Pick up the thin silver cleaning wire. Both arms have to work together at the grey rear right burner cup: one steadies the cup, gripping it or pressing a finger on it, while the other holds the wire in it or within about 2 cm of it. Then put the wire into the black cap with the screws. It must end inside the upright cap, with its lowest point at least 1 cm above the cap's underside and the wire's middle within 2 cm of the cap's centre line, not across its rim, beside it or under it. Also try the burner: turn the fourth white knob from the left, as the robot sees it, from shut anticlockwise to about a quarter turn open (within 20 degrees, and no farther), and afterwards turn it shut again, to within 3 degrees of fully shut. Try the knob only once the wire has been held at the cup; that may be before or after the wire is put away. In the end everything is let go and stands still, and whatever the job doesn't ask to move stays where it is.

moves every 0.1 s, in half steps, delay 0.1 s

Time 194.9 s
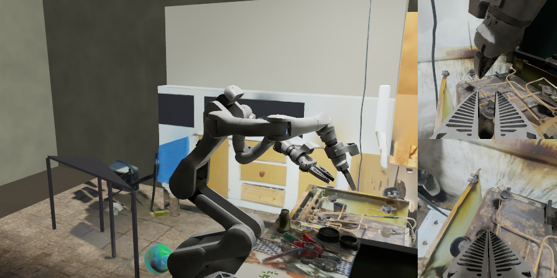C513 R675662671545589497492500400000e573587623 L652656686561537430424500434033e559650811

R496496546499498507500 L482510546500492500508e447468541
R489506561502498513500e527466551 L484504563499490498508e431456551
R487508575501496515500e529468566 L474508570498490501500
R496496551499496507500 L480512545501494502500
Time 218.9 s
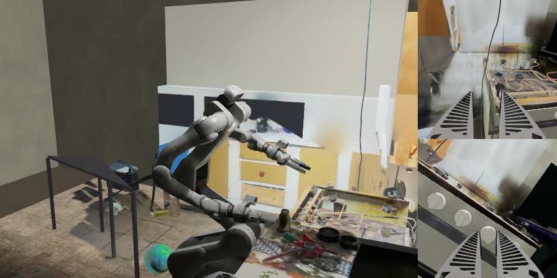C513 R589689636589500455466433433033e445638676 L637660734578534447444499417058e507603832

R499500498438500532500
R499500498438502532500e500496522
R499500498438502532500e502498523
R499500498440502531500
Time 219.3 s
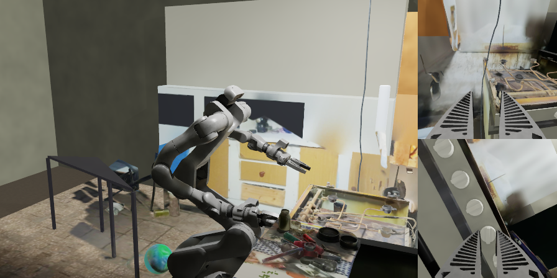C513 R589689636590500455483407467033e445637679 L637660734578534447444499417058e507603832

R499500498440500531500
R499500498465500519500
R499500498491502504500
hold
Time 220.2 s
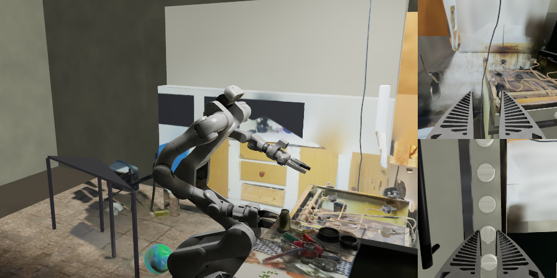C513 R589689636589500455498400495033e445637681 L637660734578534447444499417058e507603832

R500500500555500471500
R500500500555500471500
R500500500553498472500
R500500500553498472500
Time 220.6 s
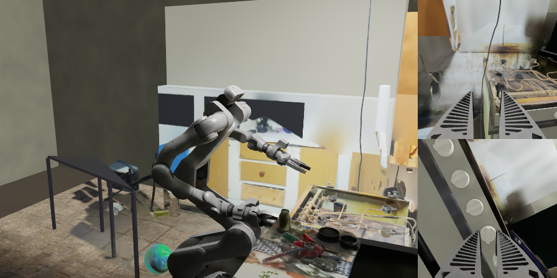C513 R589689636589500455479412457033e445637679 L637660734578534447444499417058e507603832

R500500500555500471500
R500498500555500471500
R500498500555500471500
R500498500555500471500e507506505
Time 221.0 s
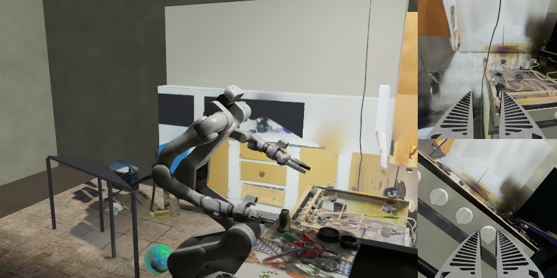C513 R589689636589501455463442427033e445638677 L637660734578534447444499417058e507603832

R500498500555500471500e510508506
R500498500555500471500
R500498500555500471500
R500498500554500470500
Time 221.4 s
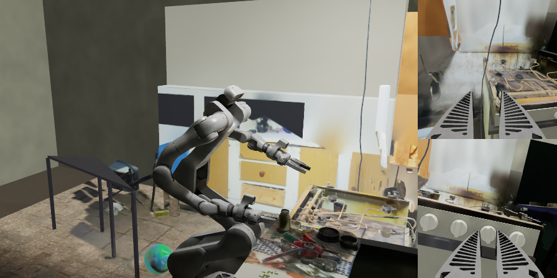C513 R589689636589501455455490411033e447639677 L637660734578534447444499417058e507603832

R500498500530500484500
R499498498506500495500
hold
hold
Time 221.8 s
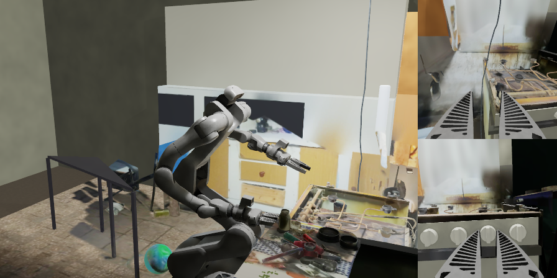C513 R589689636589500455455505411032e447640676 L637660734578534447444499417058e507603832

hold
hold
R502498499502500499522
R502498499502500499522
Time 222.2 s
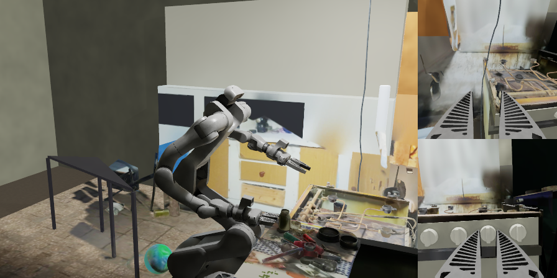C513 R589689636589500455455505411040e448640676 L637660734578534447444499417058e507603832

R501498502500500500513
hold
hold
hold
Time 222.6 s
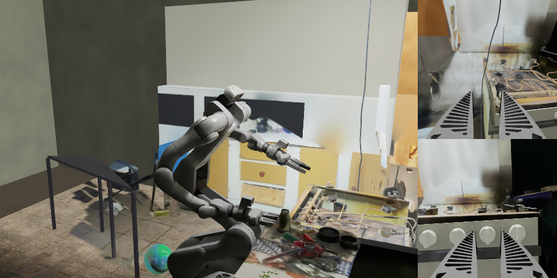C513 R589689636589500455455505411052e447640676 L637660734578534447444499417058e507603832

hold
R486500509
R471502514
R460500519
R460500519
R473500513
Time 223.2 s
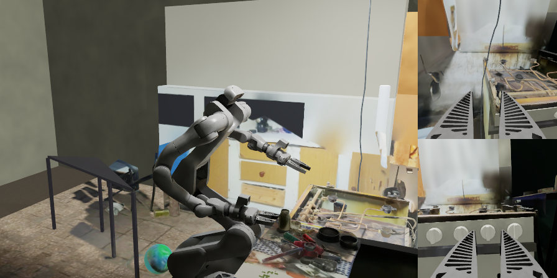C513 R584688639589500455455505411052e445638677 L637660734578534447444499417058e507603832

R478498510498500501500
R478494510496500502500
R478496506
R481494502496500502500
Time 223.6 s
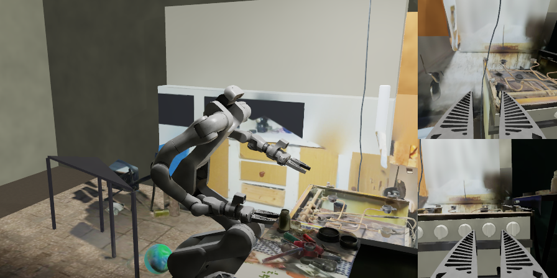C513 R580688642589500455455504411052e443635678 L637660734578534447444499417058e507603832

R486494502
R487496502
R489496501498502501500
R489494501
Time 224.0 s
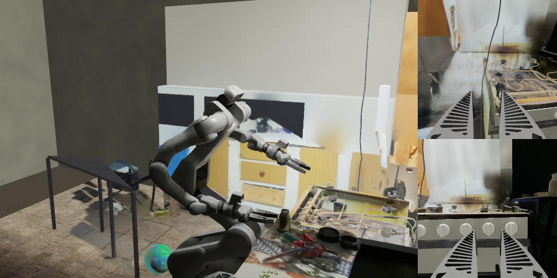C513 R578687642590500456456502410052e442633679 L637660734578534447444499417058e507603832

R487496502496500502500
R491498500
R495500498
hold
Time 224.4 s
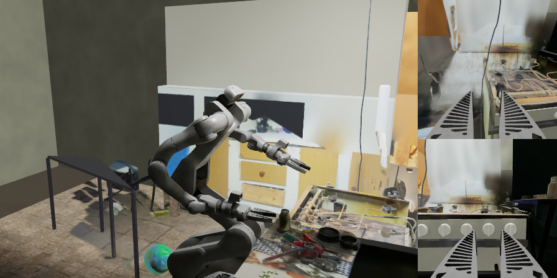C513 R576686643590500456456500410052e441632679 L637660734578534447444499417058e507603832

hold
hold
hold
hold
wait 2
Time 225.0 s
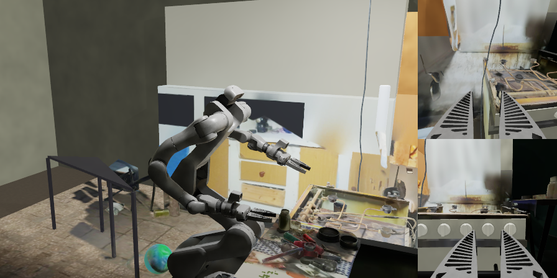C513 R576686643590500455455500410052e441632679 L637660734578534447444499417058e507603832

hold
hold
hold
hold
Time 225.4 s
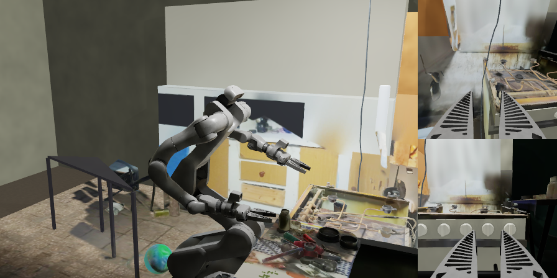C513 R576686643590500455455500410052e441632679 L637660734578534447444499417058e507603832

hold
hold
hold
hold
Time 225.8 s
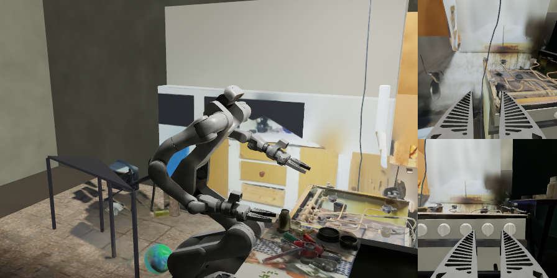C513 R576686643590500455455500410052e441632679 L637660734578534447444499417058e507603832

hold
hold
hold
hold
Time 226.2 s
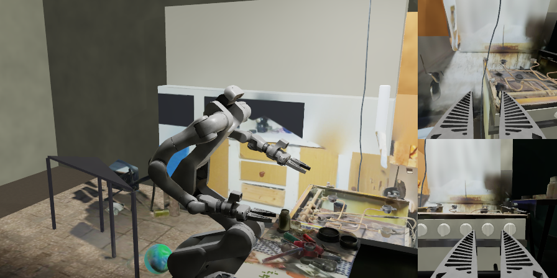C513 R576686643590500455455500410052e441632679 L637660734578534447444499417058e507603832

done
